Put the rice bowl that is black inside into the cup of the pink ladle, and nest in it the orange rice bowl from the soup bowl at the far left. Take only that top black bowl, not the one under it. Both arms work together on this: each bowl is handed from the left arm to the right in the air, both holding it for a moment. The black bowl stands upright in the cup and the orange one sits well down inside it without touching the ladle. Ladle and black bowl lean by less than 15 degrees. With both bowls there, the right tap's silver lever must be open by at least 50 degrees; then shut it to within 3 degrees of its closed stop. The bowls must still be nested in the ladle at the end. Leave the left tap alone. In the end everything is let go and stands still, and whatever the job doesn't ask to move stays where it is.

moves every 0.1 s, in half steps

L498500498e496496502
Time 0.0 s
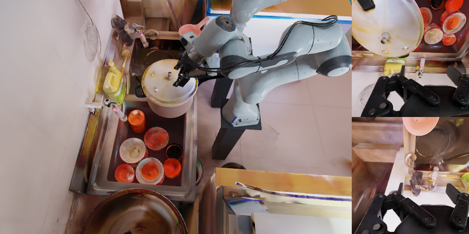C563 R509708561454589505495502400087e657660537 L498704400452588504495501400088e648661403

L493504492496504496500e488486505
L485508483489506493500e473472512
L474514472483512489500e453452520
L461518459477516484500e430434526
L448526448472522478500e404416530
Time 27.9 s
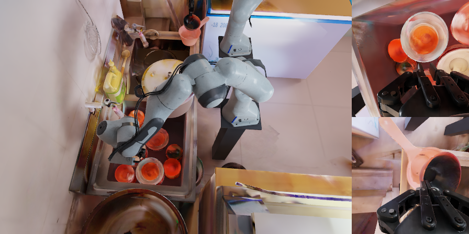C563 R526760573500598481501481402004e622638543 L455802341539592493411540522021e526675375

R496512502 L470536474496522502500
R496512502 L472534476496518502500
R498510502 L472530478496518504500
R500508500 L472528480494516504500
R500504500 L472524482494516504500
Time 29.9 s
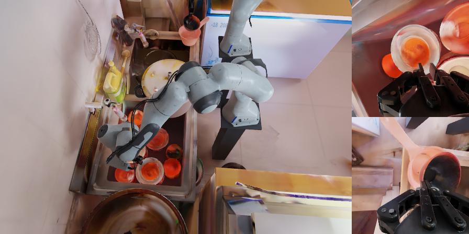C563 R526762573499598482502482402004e622638544 L450813335536592485415539536021e521684374

hold
hold
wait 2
R498522498497508492496 L502528498
R498546496495514486496 L504556496
R495572492494520480496 L505582492
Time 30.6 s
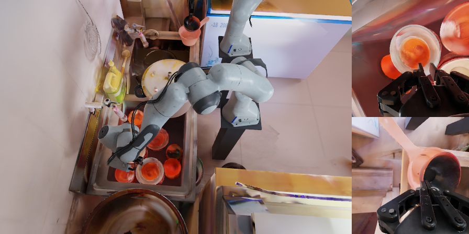C563 R527764573500598481500481402004e619638545 L451816335536592485415539536021e521685374

R491588491492522477496 L505598490
R489572493492518481496 L501574492
R488570497495516484496 L499566492
R486564501497514490496 L497554492
R488552499498512494496 L497540492
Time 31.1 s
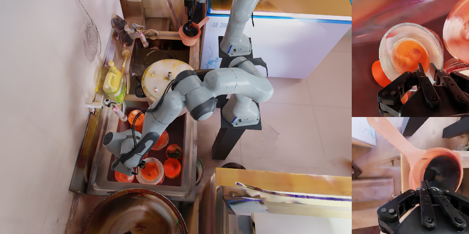C563 R527776572508597479491479403004e604635549 L452830334536592486416539537021e518694372

R490550497498510494496 L499534492
R490544497496508496496 L500526494
R490540497496506498496 L500520496
R492532499 L498516498
R494528498 L498514500
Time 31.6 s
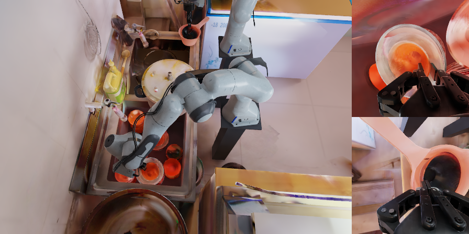C563 R526783572509597478488479403004e595635550 L453834332537592485416539537021e518698371

R494526498 L498514502
R494524498 L498514502
R494522498 L498514502
R494522498 L498514502
R494520498 L496512502
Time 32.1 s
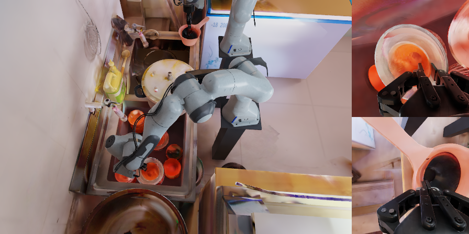C563 R526786572509597478488479403004e591635551 L454836332537592485416540537021e518698371

R494518498 L496510504
R494514496 L494508504
R494510494 L494506504
R494508494498502500514 L494506504
R496506496498502500507 L494506504
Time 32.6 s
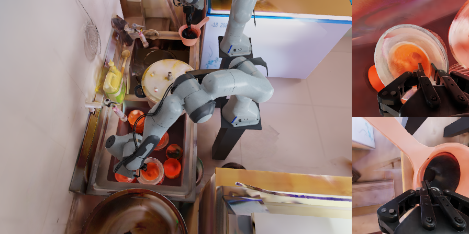C563 R526787572509597478489479403008e590635551 L454836332537592485416540537021e518699371

R496506496498504500506 L494506504
R496508496 L494506504
R498508496 L494506504
R498508496 L494504504
R498506498 L494504504
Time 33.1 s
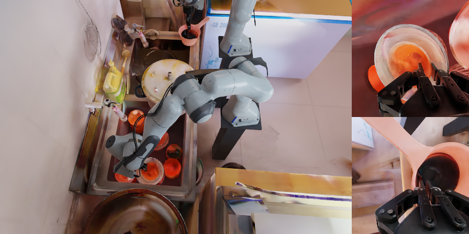C563 R526787572508597477487479403010e589635551 L454836332537592485416540537021e518699371

R498504498 L494504504
L494504504
L494504504
L494504504
L494504504
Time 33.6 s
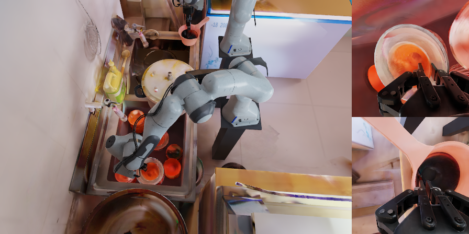C563 R525788572509597477487478403010e588635551 L454836332537592485416540536021e518699371

L494504504
L494504504
L494504504
L494504504
L494504504
L494504504
L494504504
L494504504500500502479
L494504504500500502479
L496504504500500500481
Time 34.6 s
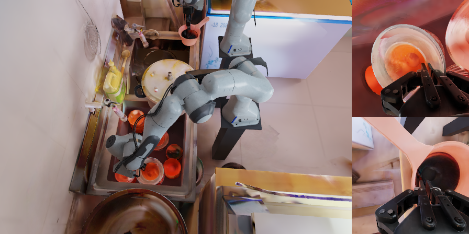C563 R525788572509597477487478403010e588635551 L453837332535592485415538537008e517699371

L504498502500500498492
L506496500
L508496499
L508496499
L508496499
L508496499
L508496499
L508496499
R500488502 L506484500
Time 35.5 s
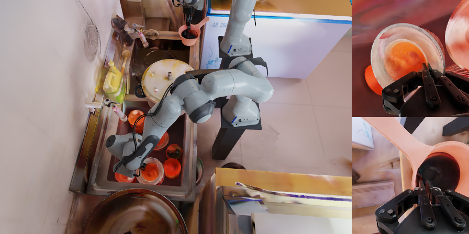C563 R525788572509597477487478403010e589635551 L453837332536592485415539536004e517699371

R498476504 L504470500
R498454504 L502438500
R502434502 L502406500
R506398494 L504366506500494500497
R507368487 L511338515502490500497
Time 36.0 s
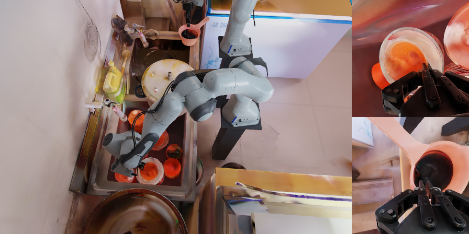C563 R524779572507597476489477403010e597635550 L452827331536592484415540535004e519694372

R499350466 L519324533502478500497
R502386470 L523366534504480500497
R499390456 L528370546504472500497
R495398438504502494505 L533372556506464500497
R486392421503502492505 L533358562506456500497
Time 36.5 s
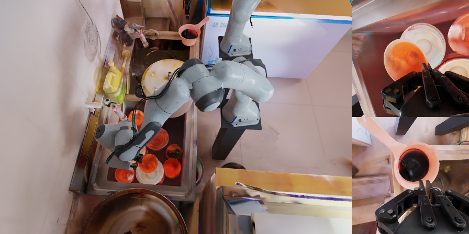C563 R521758564506597476489477403012e616636545 L453803336540591490411541522004e524678375

R476384406503502492508 L533342562504454502497
R472382396502504494500 L533334562504454502497
R469382390500506494506 L535332563504454502497
R469384390500506494500 L535334563504452502497
R474404406500506494506 L533354558504458502497
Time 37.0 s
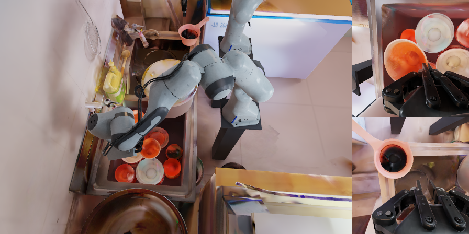C563 R514737546505597477490478403022e624639542 L456774344542591501409542496004e532665379

R480424421499506492500 L530374552504462504497
R485442435497506492500 L528390550504466504497
R490462455497506492500 L523424540504474504497
R493468458497506492500 L521426540504476502497
R491468457497506492500 L521422542504474502497
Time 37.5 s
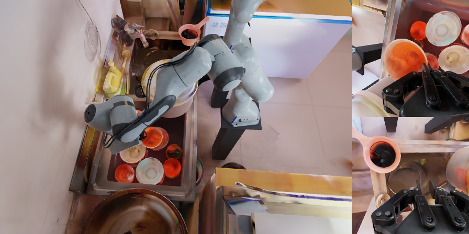C563 R510727536504597476490477403024e625639542 L460757349541591508411542480004e539656383

R490466451497506492500 L520410545504470502497
R493472458499504490500 L515422539504476504497
R491472457499504490500 L515416539504476506497
R488472455499506490500 L515412543504474506497
R484470449497506490500 L518406551504470504497
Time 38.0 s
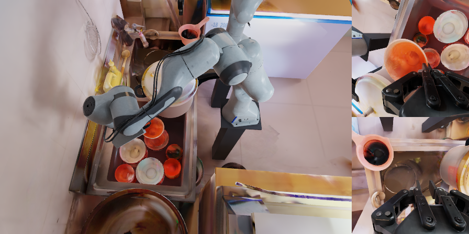C563 R508722529503597475490476404024e625639542 L462743355540591515416542467004e543652385

R489476457497506490500 L515424543504474504497
R488476455497506490505 L516424549504474504497
R486476453497506492505 L517424557504470504497
R484474447497506492500 L519418567504466504497
R489480457499504492500 L516434555504474506497
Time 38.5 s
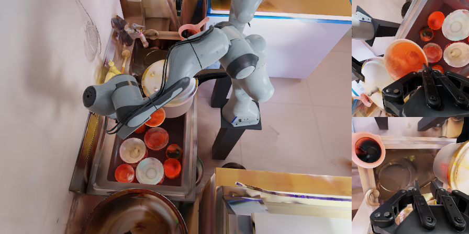C563 R505717521502596473490474404029e623638542 L465730362537590521423543453004e549647389

R484478447497504492500 L519436563504472506497
R481474437495506492500 L522438573504470504497
R484478445497506490500 L519452567504474504497
R479476437495506492500 L522452574504472504497
R474474428495506492500 L523454582504470504497
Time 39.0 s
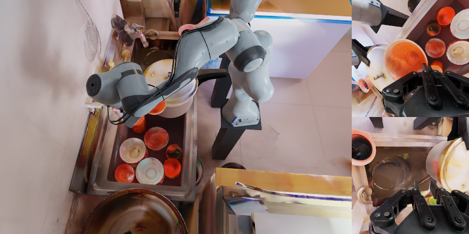C563 R502713512501596471491471405029e620638542 L467721371533590527431543441004e555643393

R469474418494506494500 L526454594504466504497
R465474411494506494500 L526456602502466504497
R461478407494508496500 L526462606502466504497
R455480407492508499500 L526470606502466506497
R454484405492508499500 L523480607501466508497
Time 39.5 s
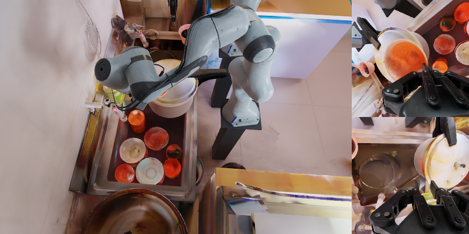C563 R497708497499594466491466406029e615636542 L471715388530589533445545430004e564639399

R454486405492508499500 L520488605501466508497
R454490405490508499500 L518494605501466508497
R452490405490508499500 L516498605501466510497
R452492405490508499500 L514500605501466510497
R454490403490508499500 L516500603501466510497
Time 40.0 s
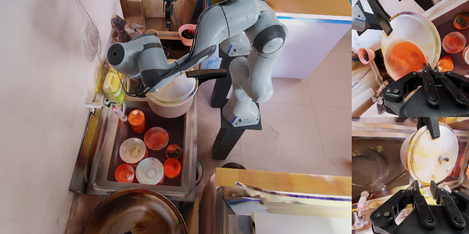C563 R491705482496592461491461408029e610635541 L474714404525590537457544421004e572636406

R454492403490508499500 L516498603503466510497
R456492405490508499500 L516498601503466510497
R467496432494508496500 L514498601503466510497
R477500458496508494500 L514498599501468510497
R484502477498506494500 L510496573501474510497
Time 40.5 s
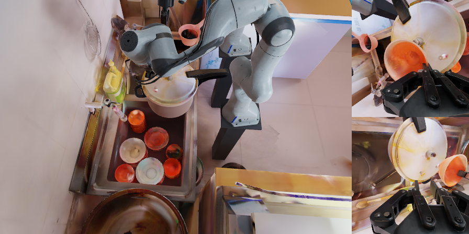C563 R486703469493590457491456411029e603635539 L478715423518590540472544415004e583635413

R489504485500506494500 L507494566501476510497
R491504487500506494500 L505494560503476510497
R491504489500506494500 L501494558503478510497
R493504489500504496500 L498494548503482510497
R496504494 L498492544503484510497
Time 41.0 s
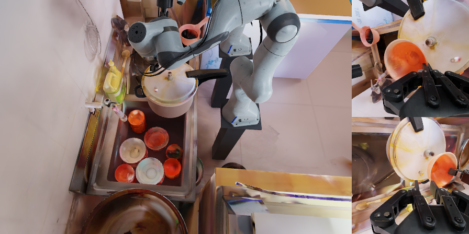C563 R485703467494590456488456411029e601635539 L481715432515590540480543412004e588635416

R496502498 L495492539505484512497
L495492537505484512497
R498500504 L495492535505486512497
R500500504 L495490533503486510497
R502500504 L493490533503486510497
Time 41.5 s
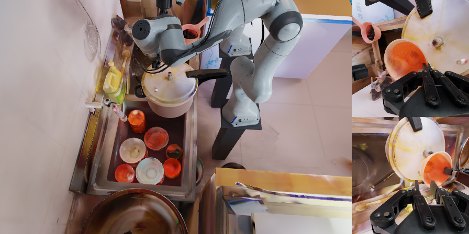C563 R484703467494590456488455411029e600635539 L482716437512590541484543411004e591635418

R502500504 L493490533505486510497
R502502504 L492490529505488510497
R500502504 L492490523505490510497
R502500504 L489490517505492510497
L489490515505492510497
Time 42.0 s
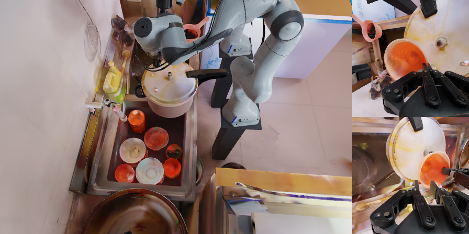C563 R484703467494590456488456411029e600635539 L482716439511590542487543411004e593635419

L487490513505492512497
L493490511503494510497
L496492506500496506497
L500496502
hold
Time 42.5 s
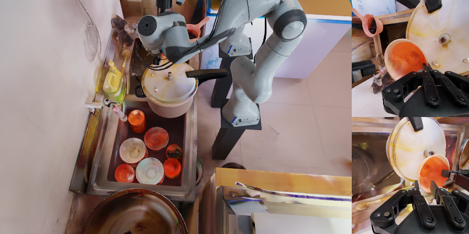C563 R484703467494590456488456411029e600635539 L481714441506590543487543411004e595636420

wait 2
R502504502
R502504502
R502504502
R502504502
hold
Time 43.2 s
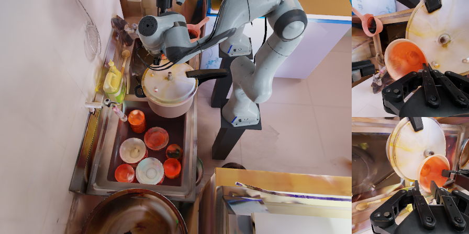C563 R484703467494590456488456411029e600635539 L481714441505590543488543411004e596636420

hold
hold
hold
hold
L498498500
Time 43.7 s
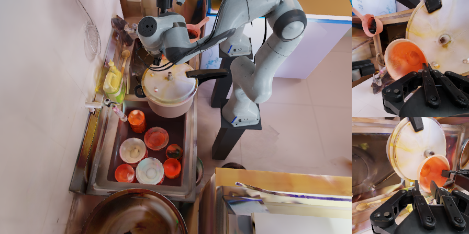C563 R484703467494590457488456411029e600635539 L481715441506590543488543411004e595636420

L498496500
L498496500
L498496500
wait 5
R500516496500500502500
R501530492502500504500
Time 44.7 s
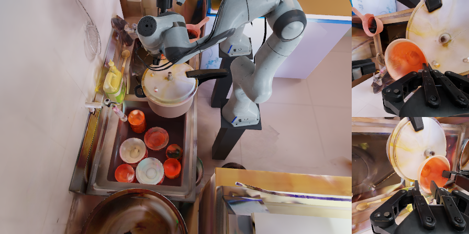C563 R484704467493590457488456411029e601635539 L481714441506590543488544411004e595635420

R503540490
R505540486
R505534486502498504500
R501528486
R499518488
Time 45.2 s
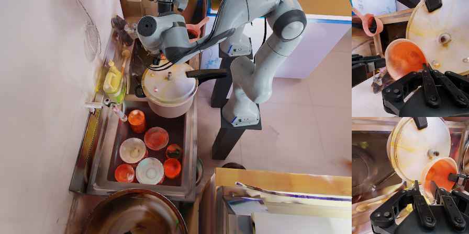C563 R485710466491590458488457411029e601635538 L481714441506590543488544411004e595635420

R499516486
R497516486
R497516486
R497518484
R497516484
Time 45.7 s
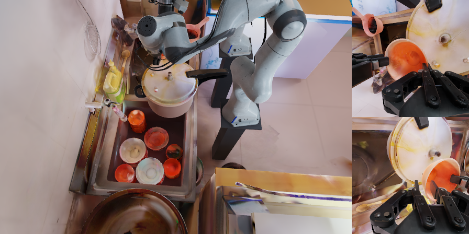C563 R485712466491590458488457410029e601635538 L481714441506590543488544411004e595635420

R495514484
R495510486
R495508488
R495506488498498500470
R497506488498498500470
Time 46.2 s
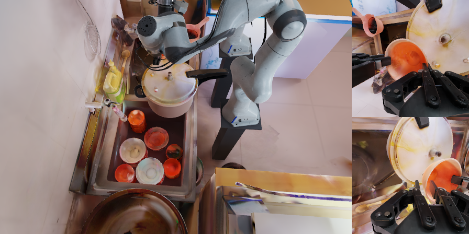C563 R485713465491590458488457410022e600635538 L481714441506590543487544411004e595635420

R497506488498498500473
R497504490498498500482
R498502496498498498492
hold
hold
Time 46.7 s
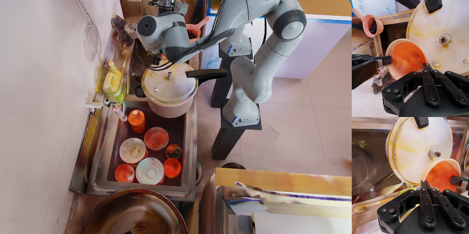C563 R485714464491590458489457410003e599635538 L481715441506590543487544411004e595635419

hold
hold
hold
hold
hold
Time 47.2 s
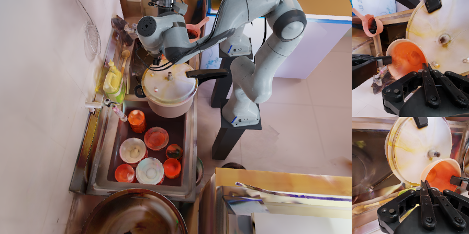C563 R484714463491590457489456411003e599635538 L481715441506590543488543411004e595635419

R500498504
R500498504
R500498504
hold
hold
hold
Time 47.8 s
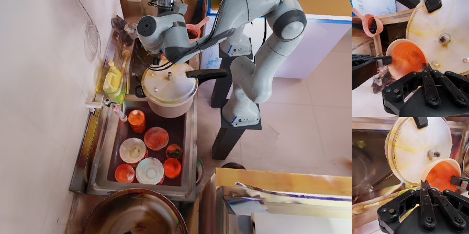C563 R484714463492590457489456411003e599635538 L481714441506590543487543411004e595635419

hold
hold
L500500500500500500523
L500500500500500500523
L500500500500500500521
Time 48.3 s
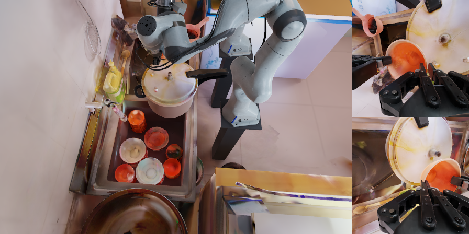C563 R484714464492590457488457411003e598635538 L481714441506590543487543411015e595635420

R504498496 L502502500500500500511
R505496492
R505496492
R505496492
R505496492
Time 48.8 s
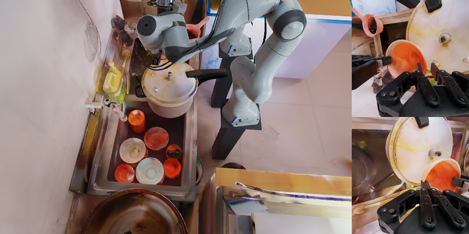C563 R484714464492590457489457411003e598635538 L481714441506590543487543411027e595635420

R504496494
R502496498
R500496500
hold
L501476484
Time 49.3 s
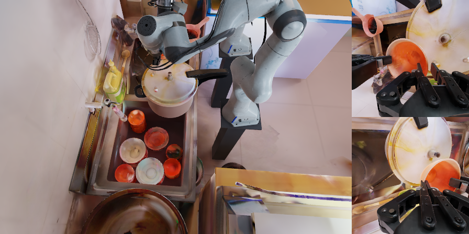C563 R484714464492590457489456411003e599635538 L481714441506590543487543411027e595635419

L498450470
L498446470
L494436452498500500518
L495436440494502500518
L496450448494502500515
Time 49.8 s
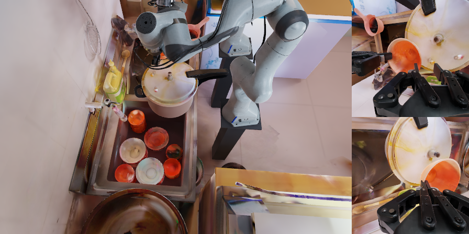C563 R484714464492590457489456411003e599635538 L481705434505590543488543410042e596635419

R508506527 L495456440494502500528
R516512551 L497460432492504501522
R526518576 L498462422490504501540
R536522593 L497460416490504501537
R544522599 L495470438494506500528
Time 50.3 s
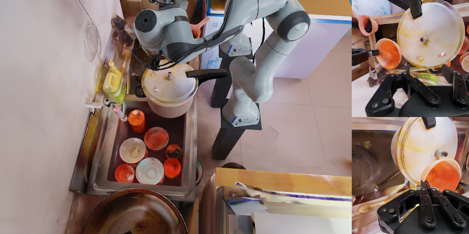C563 R486716473491590458488457410003e603635539 L481699421504592538489538408074e596635419

R548522599 L495482464496506498518
R548522595 L493492485498506498508
R549524592 L494498494500506498500
R547526591498498500497 L492500495
R547528591 L492500495
